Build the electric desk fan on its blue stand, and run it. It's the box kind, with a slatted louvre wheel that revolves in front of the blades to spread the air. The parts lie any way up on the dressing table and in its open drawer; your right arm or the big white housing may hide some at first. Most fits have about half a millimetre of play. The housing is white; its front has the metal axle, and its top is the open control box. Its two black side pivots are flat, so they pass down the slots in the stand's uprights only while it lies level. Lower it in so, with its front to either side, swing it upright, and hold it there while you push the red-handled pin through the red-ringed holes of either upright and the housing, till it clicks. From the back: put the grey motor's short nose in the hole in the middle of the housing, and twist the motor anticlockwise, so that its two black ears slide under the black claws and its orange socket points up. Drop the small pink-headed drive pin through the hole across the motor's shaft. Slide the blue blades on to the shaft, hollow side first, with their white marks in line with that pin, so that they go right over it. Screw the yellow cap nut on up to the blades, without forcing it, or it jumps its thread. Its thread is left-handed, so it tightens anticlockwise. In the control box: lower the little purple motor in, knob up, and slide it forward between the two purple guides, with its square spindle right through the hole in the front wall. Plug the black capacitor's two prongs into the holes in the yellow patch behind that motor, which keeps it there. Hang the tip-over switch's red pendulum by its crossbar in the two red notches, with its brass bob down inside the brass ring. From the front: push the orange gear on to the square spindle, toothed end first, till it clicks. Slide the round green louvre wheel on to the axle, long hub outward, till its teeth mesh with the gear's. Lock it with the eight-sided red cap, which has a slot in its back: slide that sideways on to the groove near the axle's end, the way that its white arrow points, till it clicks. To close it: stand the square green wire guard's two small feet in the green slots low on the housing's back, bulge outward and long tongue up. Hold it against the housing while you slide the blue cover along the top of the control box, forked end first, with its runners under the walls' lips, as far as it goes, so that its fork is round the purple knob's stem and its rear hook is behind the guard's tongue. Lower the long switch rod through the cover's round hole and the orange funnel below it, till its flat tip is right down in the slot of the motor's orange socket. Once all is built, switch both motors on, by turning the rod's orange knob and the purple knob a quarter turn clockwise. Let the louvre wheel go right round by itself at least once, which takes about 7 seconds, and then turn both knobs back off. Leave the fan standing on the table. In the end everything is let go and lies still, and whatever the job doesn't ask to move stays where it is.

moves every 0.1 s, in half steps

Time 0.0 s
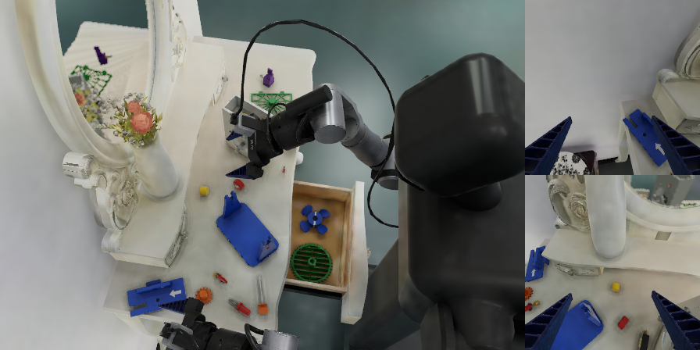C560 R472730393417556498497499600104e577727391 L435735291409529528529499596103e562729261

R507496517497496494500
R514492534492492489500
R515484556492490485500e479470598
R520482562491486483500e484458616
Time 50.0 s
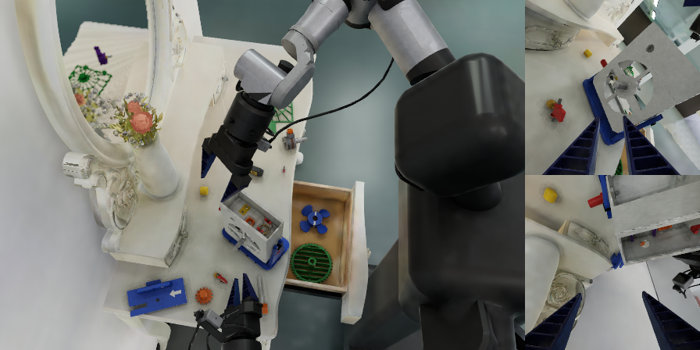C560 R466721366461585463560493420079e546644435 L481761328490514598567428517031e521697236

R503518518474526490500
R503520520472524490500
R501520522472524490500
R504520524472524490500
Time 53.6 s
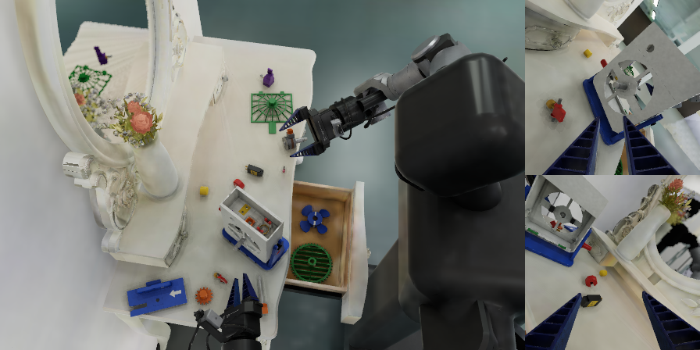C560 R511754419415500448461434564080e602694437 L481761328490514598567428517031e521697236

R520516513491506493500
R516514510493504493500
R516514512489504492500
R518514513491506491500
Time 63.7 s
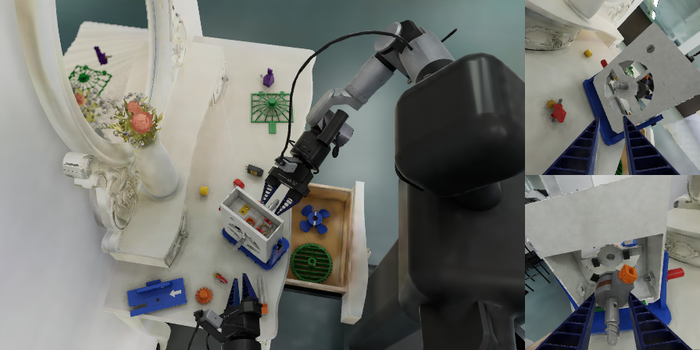C560 R497759366441526423424516563042e579689442 L481761328490514598567428517031e521697237

R492496485
R492496485
R492496485
R494496489
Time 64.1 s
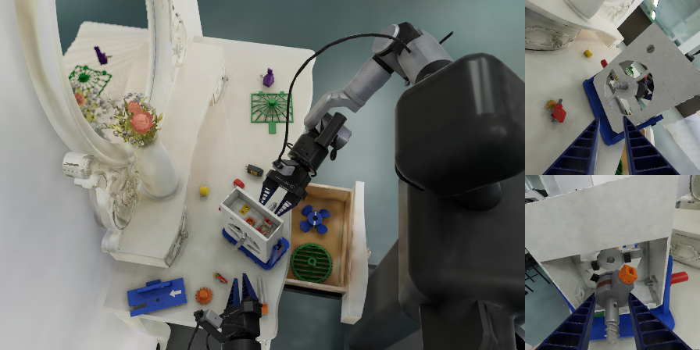C560 R495759364441526423424516563042e578690441 L481761328490514598567428517031e521697237

R497496492
R499496496
R499496496
R499496496
R499496496
R499496496
R499496496
hold
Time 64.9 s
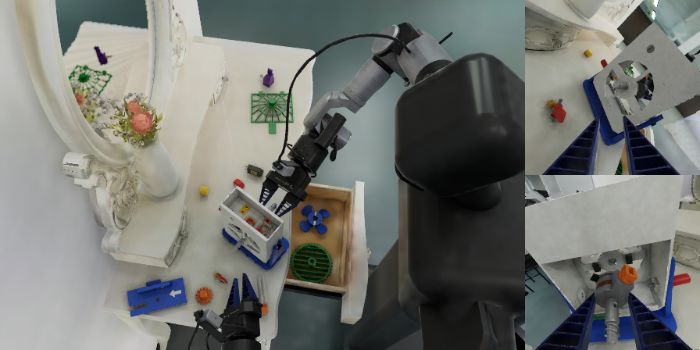C560 R495759363442526423424516563042e577690441 L481761328490514598567428517031e521697237

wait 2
R491500491
R481502483504500499490
R478502477
R481498473
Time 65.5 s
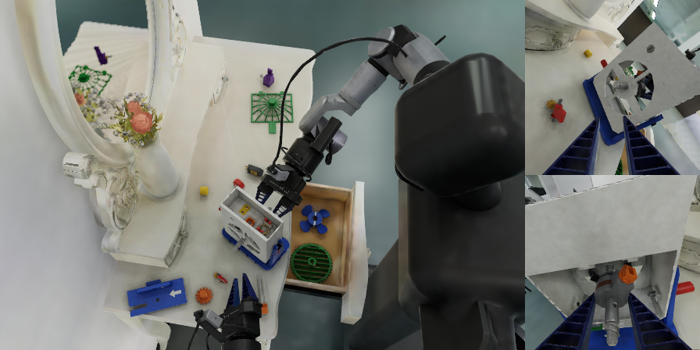C560 R492759360441527424424515564042e575691440 L481761328490514598567428517031e521697237

R489500482
R492500485
R490502487
R490502487
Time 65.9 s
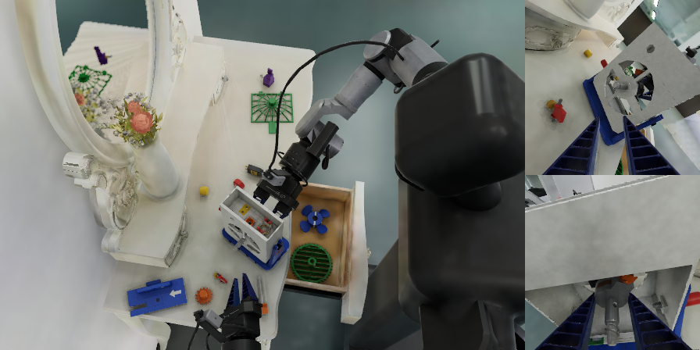C560 R489758357442527423424515563042e573693439 L481761328490514598567428517031e521697237

R493502491
R493502493
R493502493
R493502491
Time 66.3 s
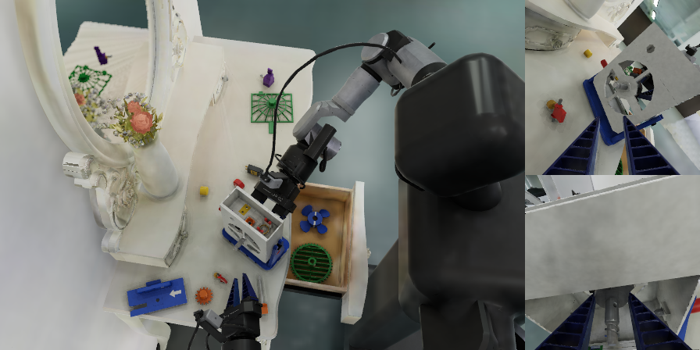C560 R488759355442527424424515563042e571693438 L481761328490514598567428517031e521697237

R494502491
R495500495
hold
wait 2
R500500498507498509490
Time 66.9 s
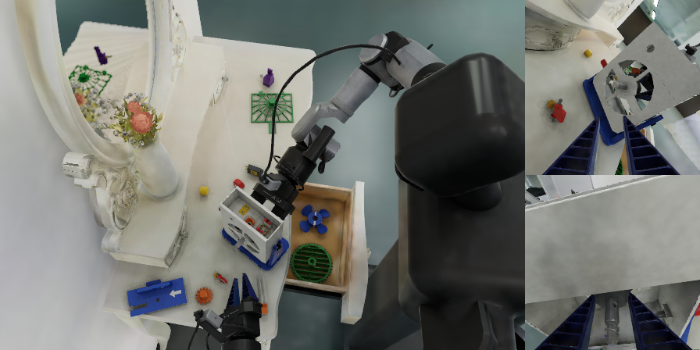C560 R487759354441527424424513563042e571694438 L481761328490514598567428517031e521697237

R500500498517498518490
R500498500520500521490
R500498500520500523490
R500500500520500525490
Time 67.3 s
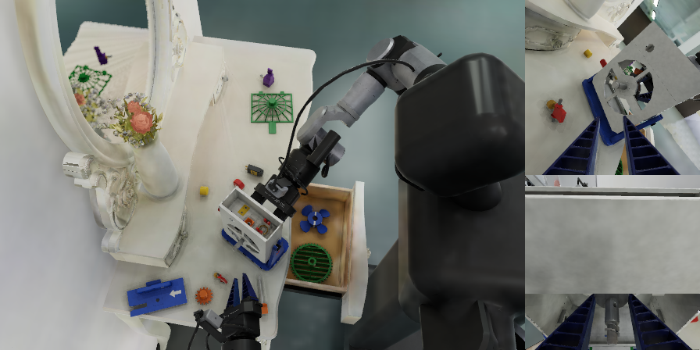C560 R487759354438529427422494563042e575697437 L481761328490514598567428517031e521697237

R500500500520500525490
R502500500520502525490
R502498502520502525490
R502498502518500523490
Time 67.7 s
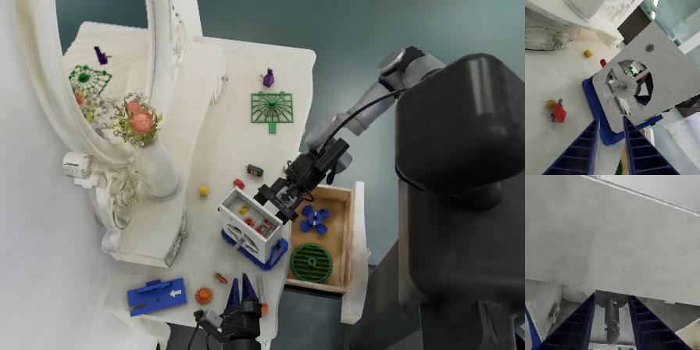C560 R487759354432527432427466559042e584703433 L481761328490514598567428517031e521697237

R502500502518500525490
R502502502520500525490
R502502502520500523490
R500500502510500513490
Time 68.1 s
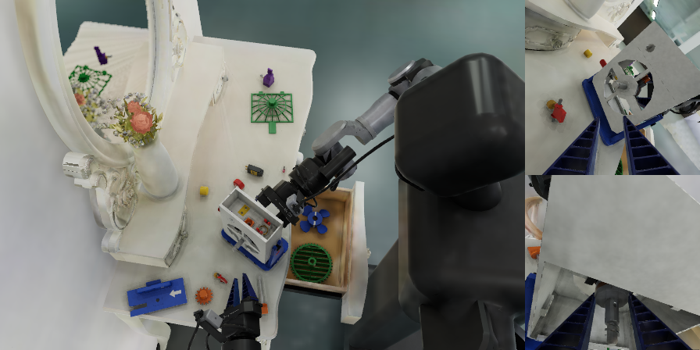C560 R487759354428524435434447553042e590708429 L481761328490514598567428517031e521697237

hold
hold
hold
R502500502502500502517
R500500502502500502517
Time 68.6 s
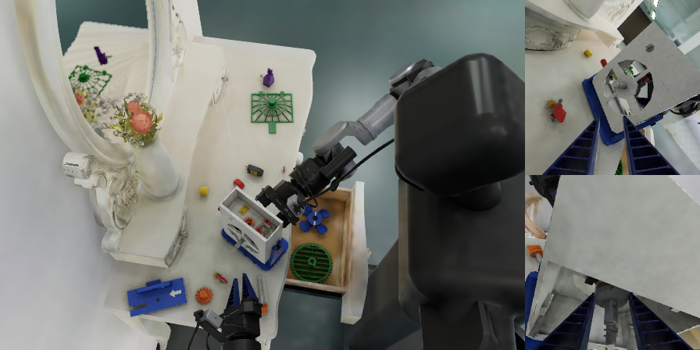C560 R487759354428524435435445552050e590708428 L481761328490514598567428517031e521697237

R500500500500500500513
hold
hold
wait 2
R514498514
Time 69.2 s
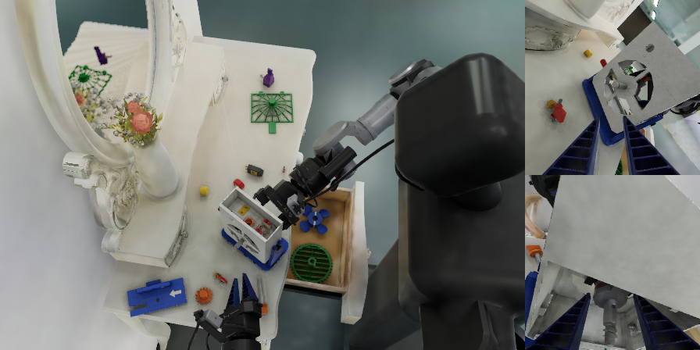C560 R487758354428523435435445552057e591707429 L481761328490514598567428517031e521697237

R528494526
R531498540507502493500
R527500544514502486500
R521500543521502480500
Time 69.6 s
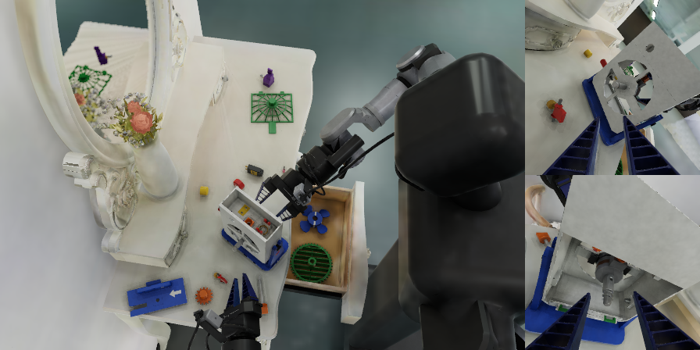C560 R493759363429534438432446549057e593698436 L481761328490514598567428517031e521697237

R520500535526502476500
R517498532526502476500
R517498532525500476500
R518500536526500476500
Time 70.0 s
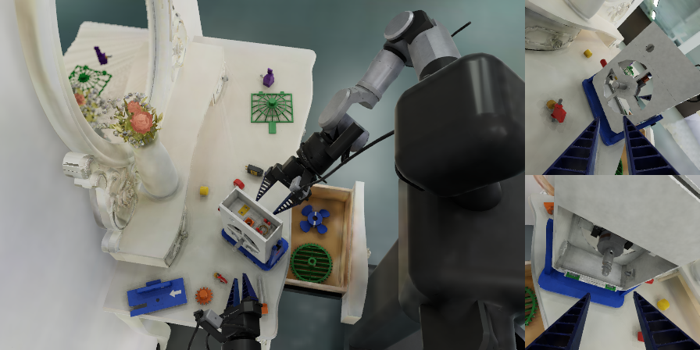C560 R496760372437558449423452541057e582681445 L481761328490514598567428517031e521697237

R516500536527502478500
R516502536527502478500
R516502536526500476500
R514500538526500476500
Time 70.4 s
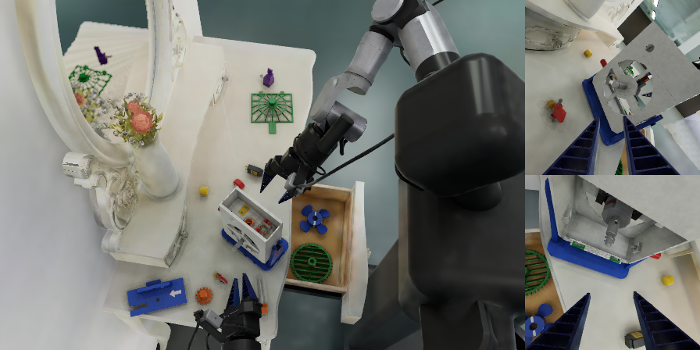C560 R500761380449578464415460533057e572669447 L481761328490514598567428517031e521697237

R512500539526502476500
R512502539526502476500
R512502539527502478500
R511502541527502478500
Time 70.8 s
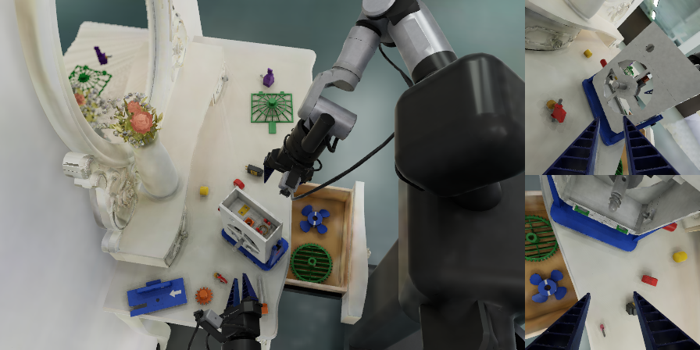C560 R504762389465592482409470528057e563666445 L481761328490514598567428517031e521697237

R511502541526502476500
R509502541526502476500
R511504543526502476500
R513504543526504476500
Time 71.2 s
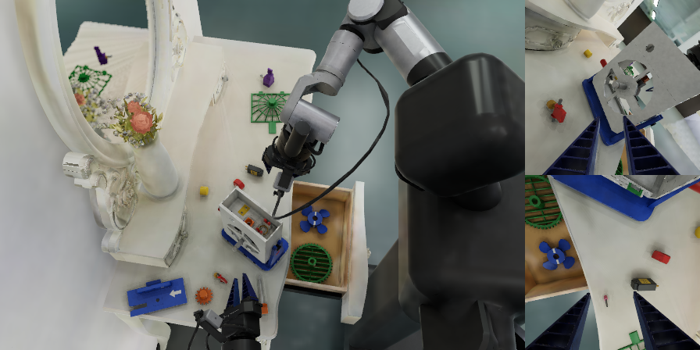C560 R507763398483599501405483525057e554667441 L481761328490514598567428517031e521697237

R513504543528504475500
R510504539525502478500
R509504533521502480500
R508504527518502485500
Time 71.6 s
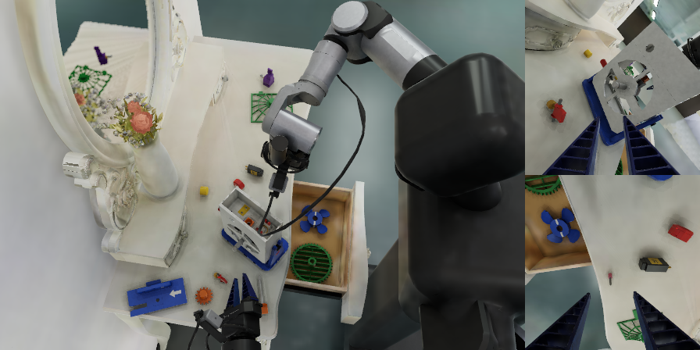C560 R509763405499598518403494525057e546670436 L481761328490514598567428517031e521697237

R505508519511500492500e490518489
R504510515505500495500
R506510511
R504510510503502495500
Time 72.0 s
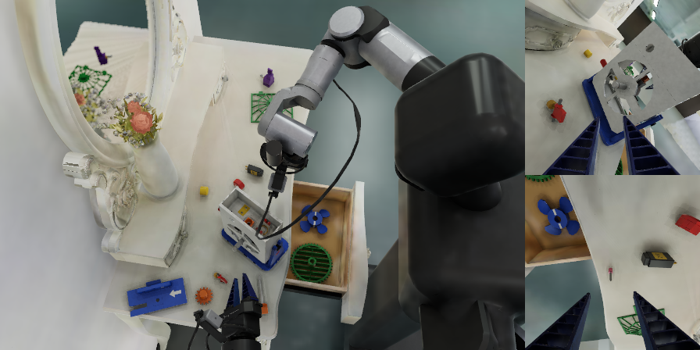C560 R510765408502597522403496525057e545672435 L481761328490514598567428517031e521697237

R506510511
R506508511504500497500
R506508511
R505506505
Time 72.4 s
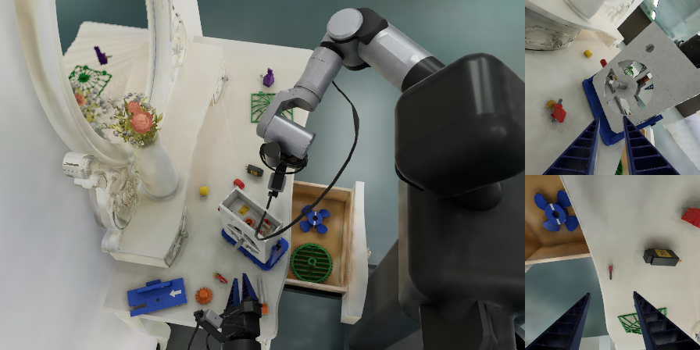C560 R510766410503597524403497525057e545673435 L481761328490514598567428517031e521697237

R504504501
hold
hold
R502502502500500498470
R502502502500500498470
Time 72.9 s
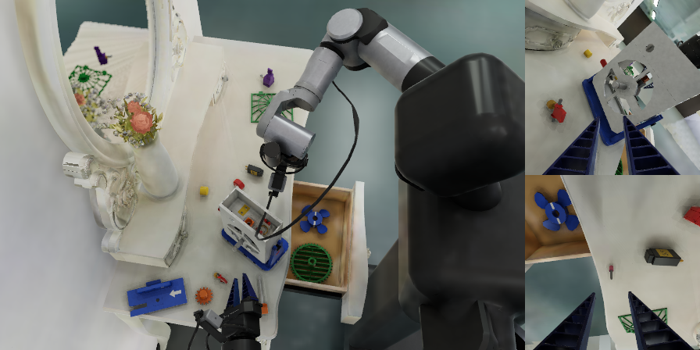C560 R511767410504597524403497525044e545673435 L481761328490514598567428517031e521697237

R502500500500500500483
hold
hold
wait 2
R501518506
